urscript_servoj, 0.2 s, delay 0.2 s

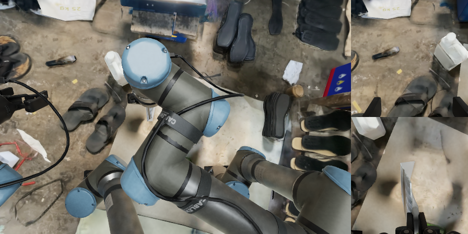R joints -34 -90 -84 -97 93 50, 370 29 371, -4 0 -100, 11 -99 0, 9. L joints -46 -57 -112 -82 72 46, 391 376 402, 46 -3 -89, -9 -100 -2, 88. Camera 293 10 949, 4 -10 -99, -1 -100 10
servoj([-0.5950, -1.5723, -1.4678, -1.6995, 1.6305, 0.8679]) # right
rq_move(230) # right
servoj([-0.8067, -1.0005, -1.9525, -1.4310, 1.2551, 0.7969]) # left
rq_move(0) # left

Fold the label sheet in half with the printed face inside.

servoj([-0.6234, -1.5414, -1.5094, -1.6886, 1.6290, 0.8394]) # right
rq_move(255) # right
servoj([-0.8231, -1.0457, -1.9591, -1.3984, 1.2684, 0.8538]) # left
